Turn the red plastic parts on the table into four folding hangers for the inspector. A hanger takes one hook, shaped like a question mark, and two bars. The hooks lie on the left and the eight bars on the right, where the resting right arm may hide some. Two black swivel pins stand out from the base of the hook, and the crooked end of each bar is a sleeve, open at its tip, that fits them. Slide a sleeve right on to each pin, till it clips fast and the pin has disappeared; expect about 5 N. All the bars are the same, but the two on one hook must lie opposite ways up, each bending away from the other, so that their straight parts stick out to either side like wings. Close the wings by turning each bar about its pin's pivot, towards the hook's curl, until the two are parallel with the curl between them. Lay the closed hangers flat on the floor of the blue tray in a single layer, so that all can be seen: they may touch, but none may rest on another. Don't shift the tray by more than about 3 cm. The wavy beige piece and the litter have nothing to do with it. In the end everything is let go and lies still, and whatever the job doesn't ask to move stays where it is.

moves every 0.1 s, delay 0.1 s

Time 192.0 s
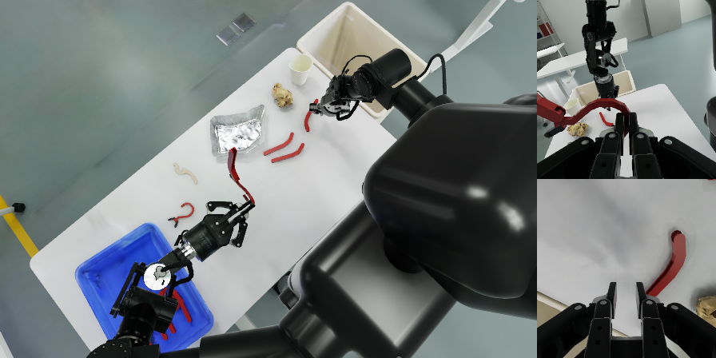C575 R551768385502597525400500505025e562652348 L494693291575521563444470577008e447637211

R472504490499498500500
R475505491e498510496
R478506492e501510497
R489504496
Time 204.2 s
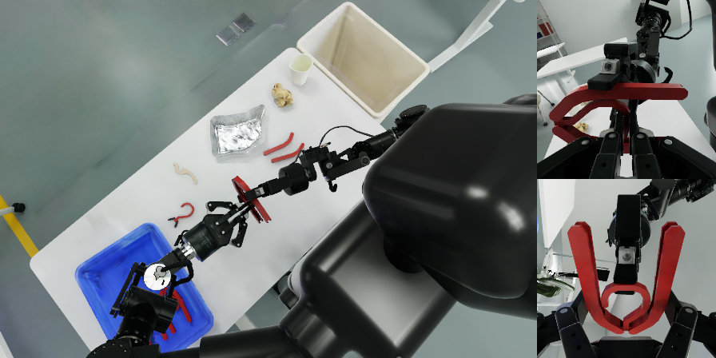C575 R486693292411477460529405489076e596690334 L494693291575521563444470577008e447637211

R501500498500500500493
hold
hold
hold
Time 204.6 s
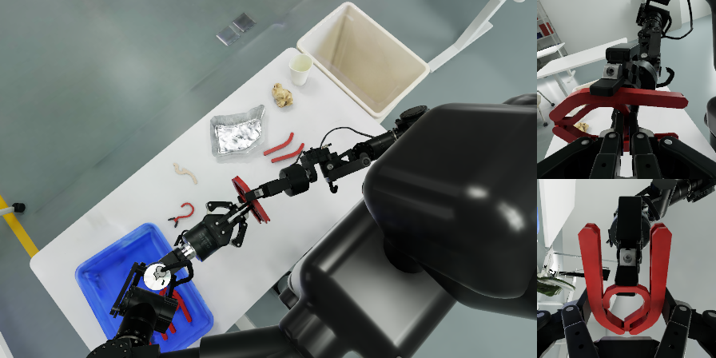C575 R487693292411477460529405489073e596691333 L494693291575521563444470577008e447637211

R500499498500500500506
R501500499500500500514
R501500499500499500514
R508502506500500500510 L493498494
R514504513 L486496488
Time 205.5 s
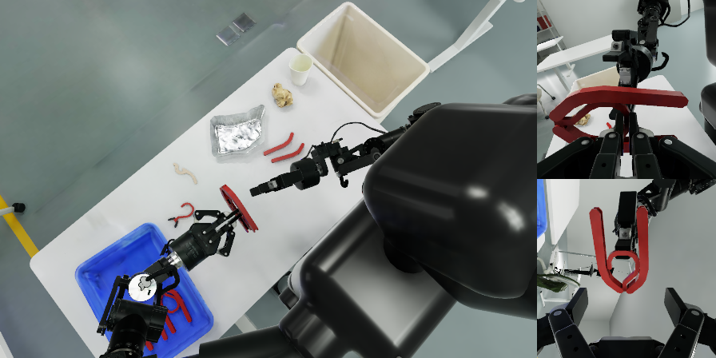C575 R494696298409481463524404489086e605689335 L486694285573527563445469578008e448633206

R513519521497509486460 L475514488495498511494
R513519521497509486460 L476515488495497511494
R513519520497509486460 L476515489495497510494
R512520520497509487470 L476515490495497509494
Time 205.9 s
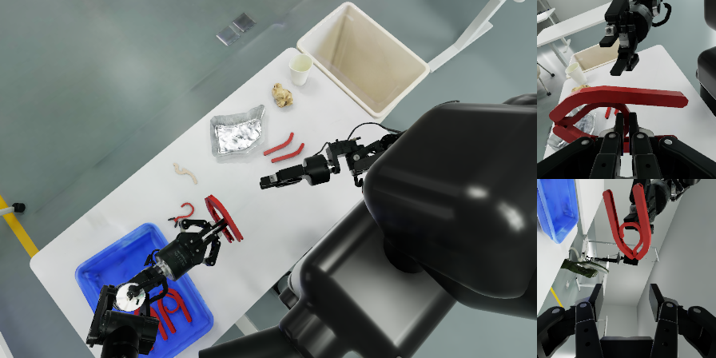C575 R499703305403499475503400492049e614686335 L477701280566543562448467578008e449631203

R512520520497508487482 L477516490494497509494
R511520520497508487492 L477516490494497509494
R511519520498508487500 L477516490495498509494
R511520519498508487500 L477517490495497508494
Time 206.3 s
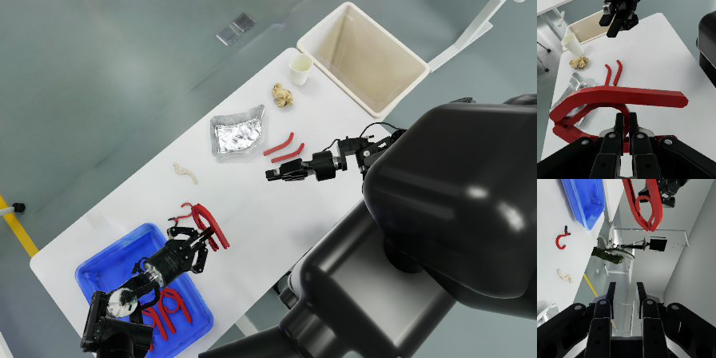C575 R504712313403519487481402498025e620683335 L467709276556557560450466579008e450629201

R511519520497508488500 L477518490494497508494
R511519519497508488500 L478518489494497508494
R511520519498508488500 L479518490494497507494e498497507
R511520519498508488500 L479519490494497507494e498497510
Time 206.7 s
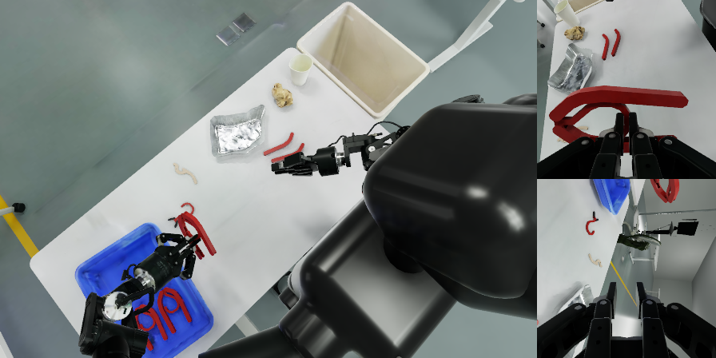C575 R508719320406534495466406504025e622681336 L459716272547567557450467580008e450629202

R511520520497508488500 L478516494495499508494
R510519519497508489500 L479517493494498507494
R509519519498507489500 L479519491493497507494
R509519519498507489500 L480519490493498506494
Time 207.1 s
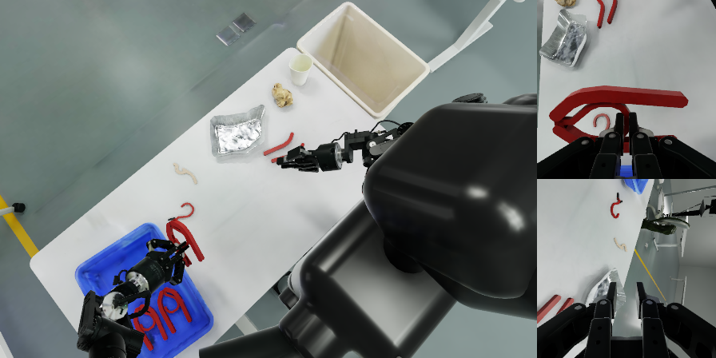C575 R512728327413550503451414513025e623680336 L449723269537576553450469581008e449629205

R510519521498508489500 L480520490493498506494
R510519520498508489500 L480521490493498507494
R509519519498507489500 L481520490493498506494
R509519519498507489500 L481520490493497506494
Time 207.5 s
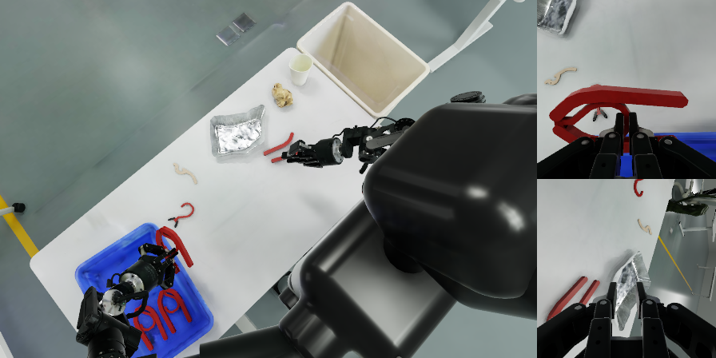C575 R517736334424564510439424521025e621680337 L441732266528584546450471582008e448631208

R509518519498507489500 L481521490492497506494
R508518519497508489500 L482521490492498506494e497506518
R508518519498508489500 L482522491492498506494e497507520
R508518519498507489500 L481520496492498506494
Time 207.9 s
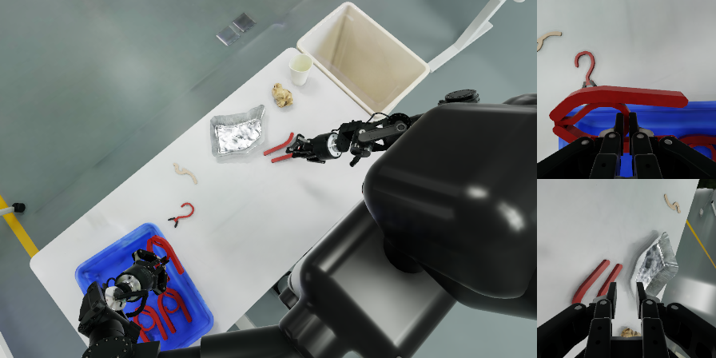C575 R521745341437576514430436531025e617680339 L432741261518591537449476583008e447634213

R509519518497507489500e483496511 L482521494492498506494
R508519519498508489500e480494513 L484522490491498506494
R508518520499508488500 L484523491490498506494
R508517519498508487500 L485523492490498505494
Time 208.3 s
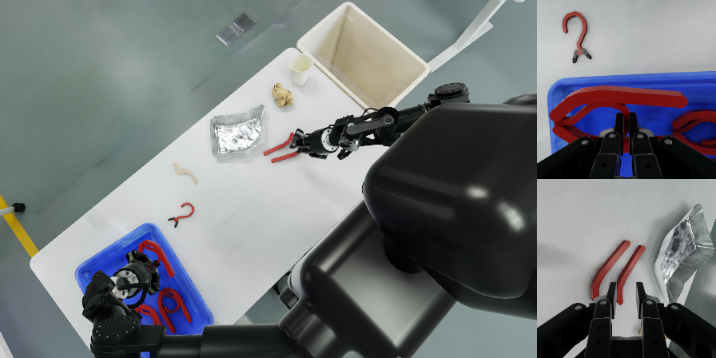C575 R525753348453586517424450541025e611679343 L423749259507596526448481583008e446639220

R507517516497508487500 L486525492490498505494
R506516516497508488500e474492511 L487526492489498506494
R505514513497508489500e472489512 L490525493489499505494
R503509517499507490500 L491525494490499504494
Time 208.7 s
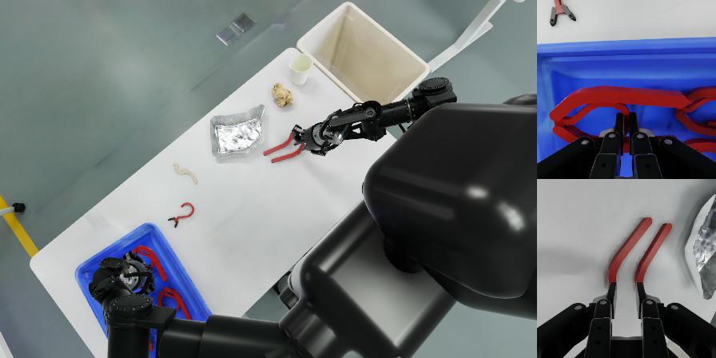C575 R529762355474595517421469553025e600678346 L415760255497599510446490584008e447648228

R503508512499506490500 L494524495491499503494
R503508511499506490500 L498522496493499502494
R500503508499504495500 L501514498496500501494
R499502508500504495500 L502512498
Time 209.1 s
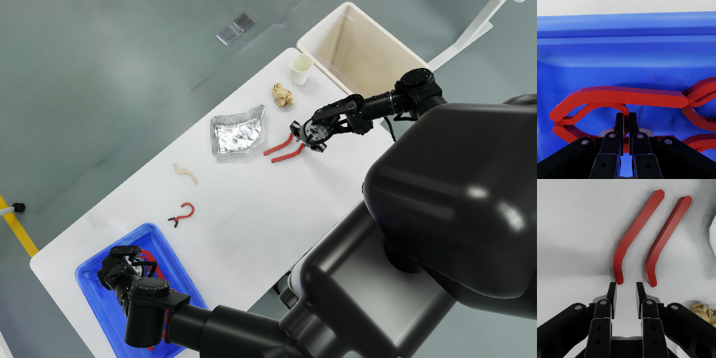C575 R531765359487598517422480560025e589674349 L413768254493600501445495584008e450657233

R503505505498505492500e473487503 L500512498
R499502506499504494500e476488503 L502510498499500500494e505510508
R496499507500503494500 L503509499e505508508
R499501504499504493500 L502507504
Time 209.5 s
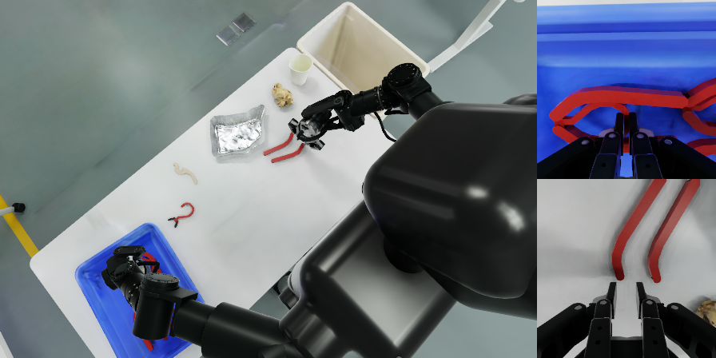C575 R533767360499599514425490565025e581670350 L412772254492600500445496584008e452661235

R498501504499504494500 L502508501
R498500503500503496500 L503506498
R498499502500502497500 L502506499
R499500500499503496500 L501507499
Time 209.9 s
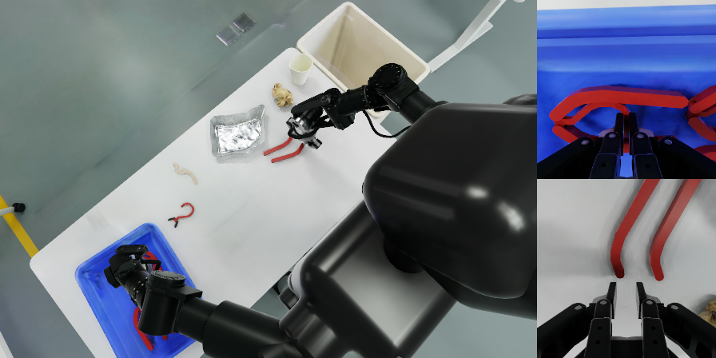C575 R533768361506599513427496568025e573667349 L412774254492600500445496584008e453664236

R499499501499503495500 L502508499
R497498501 L503506499
R496498502 L503503499
L502501499
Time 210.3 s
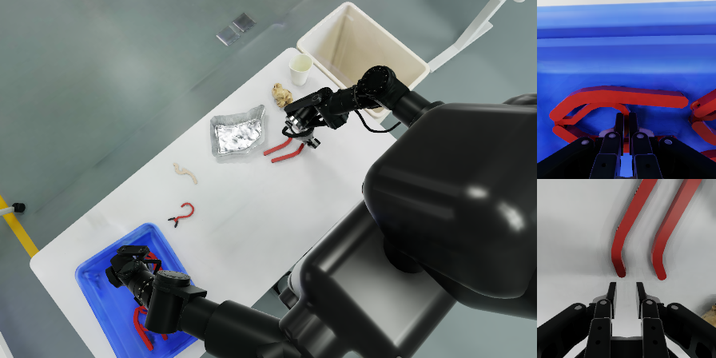C575 R532768361511599512429500570025e568665347 L413776254492600500446496584008e455667236

hold
hold
hold
R497503494 L500499500500500500514
